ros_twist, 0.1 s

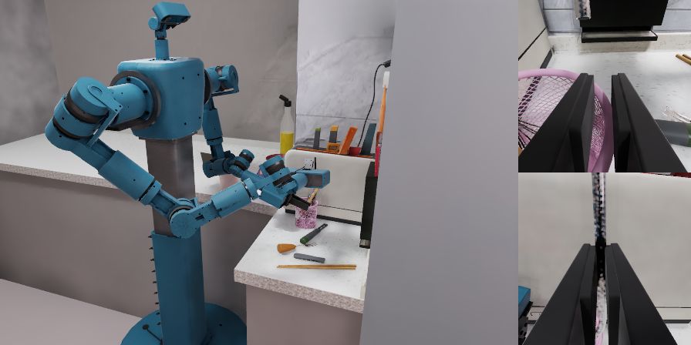R 495 122 225, 7 98 -18, 100 -5 8, 5. L 469 120 96, 95 -10 -29, -10 -99 1, 9. Camera 746 -1150 695, -32 88 -34, 94 34 0

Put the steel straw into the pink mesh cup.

right_twist: {linear: {x: -0.096, y: 0.050, z: -0.057}, angular: {x: 0.06, y: -0.02, z: 0.09}}
right_gripper: {position: 0.000}
left_twist: {linear: {x: 0.000, y: 0.000, z: 0.000}, angular: {x: 0.00, y: 0.00, z: 0.00}}
left_gripper: {position: 0.006}
